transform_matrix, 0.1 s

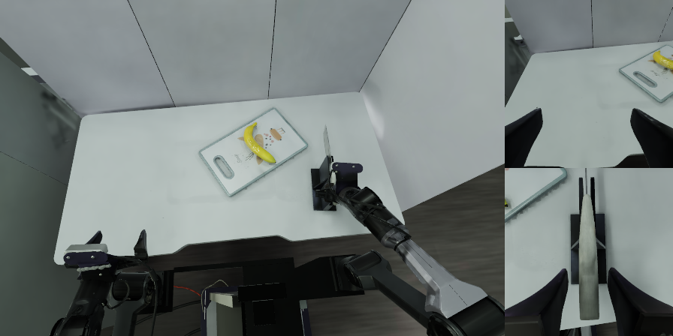R 225 -276 139, 45 -5 -89, -10 -100 1, 42. L 112 310 252, 87 4 -48, -1 -100 -10, 99. Camera -12 -14 895, 40 -2 -92, -7 -100 -1
right matrix: 0.887 -0.097 0.451 0.225 -0.083 -0.995 -0.050 -0.276 0.454 0.007 -0.891 0.139; gripper: 0.042
left matrix: 0.484 -0.014 0.875 0.112 -0.091 -0.995 0.035 0.310 0.870 -0.097 -0.483 0.252; gripper: 0.099

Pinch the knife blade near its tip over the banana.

right gripper: 0.000
